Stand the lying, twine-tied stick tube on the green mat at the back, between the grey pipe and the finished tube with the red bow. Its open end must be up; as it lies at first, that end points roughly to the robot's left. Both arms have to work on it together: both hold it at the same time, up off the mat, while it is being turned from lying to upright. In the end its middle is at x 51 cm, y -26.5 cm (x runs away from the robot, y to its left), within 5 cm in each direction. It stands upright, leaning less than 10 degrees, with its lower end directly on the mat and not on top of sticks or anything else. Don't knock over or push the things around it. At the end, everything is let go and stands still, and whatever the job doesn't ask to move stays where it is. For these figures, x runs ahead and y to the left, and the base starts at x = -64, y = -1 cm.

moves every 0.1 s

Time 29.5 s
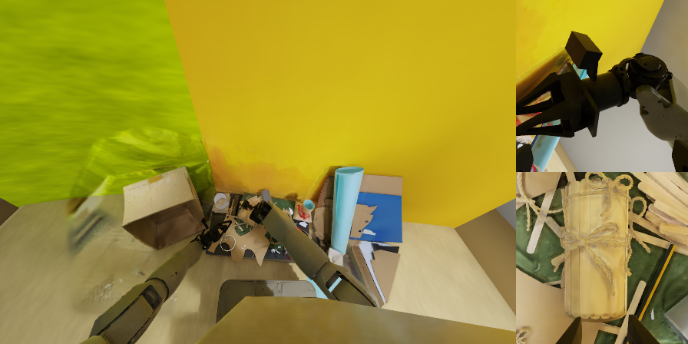C553 R497726338473594523547492588035e569649238 L464705319581462545493418443089e419642227 E500553

R500501500500500500540
R500502500500500500540
R500502500500500500535
R500501500500500500519
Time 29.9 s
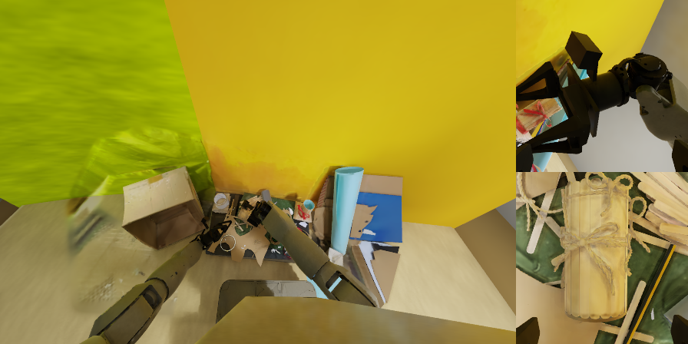C553 R497726338473594523547492588086e569649238 L464705319581462545493418443089e419642227 E500553

R500501500500500500507
hold
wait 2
R499506502
R498511503
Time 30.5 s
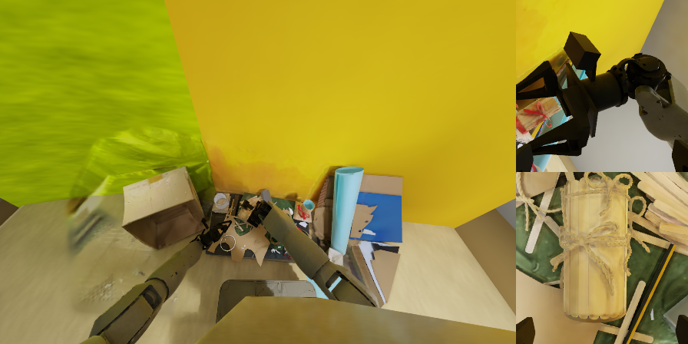C553 R497727338473594523547492588089e568649238 L464705319581462545493418443089e419642227 E500553

R497524505501501500500
R493533506
R493525502
R495524500
